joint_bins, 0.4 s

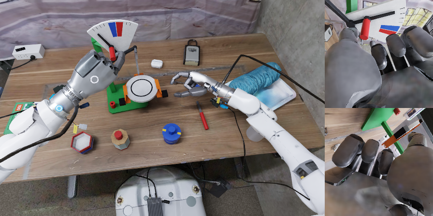R joints -41 -45 -29 -73 13 38 24, 546 -115 153, -9 90 -42, -99 -10 -1, 46, tips -48 -137 237, -46 -193 238, -14 -136 142, 7 -136 145, 23 -142 130. L joints 57 64 14 -129 90 0 18, 541 92 355, 94 -17 -29, 9 -69 72, 34, tips -37 143 231, -38 188 233, -12 139 144, 10 141 147, 28 145 133. Camera 98 -4 788, 50 -7 -86, -13 -99 0

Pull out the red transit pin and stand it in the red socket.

128 128 128 128 128 128 128 127 128 128 128 128 128 128 128 128 128 128 128 128 128 128 128 118 123 135 135 130 124 129 88 128 128 128 128 128 128 128 128 128 128 128 128 128 128 128
